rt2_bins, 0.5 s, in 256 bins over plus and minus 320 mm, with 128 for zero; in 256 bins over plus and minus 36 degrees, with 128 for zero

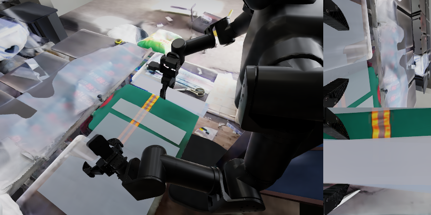R 349 -176 50, 2 1 -100, -17 -99 -1, 96. L 480 334 166, 79 -22 -57, -28 -96 -1, 105. Camera 146 478 799, 21 -57 -79, -94 -35 1

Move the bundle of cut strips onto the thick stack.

0 129 73 129 127 124 135 61 128 128 128 128 128 128 0
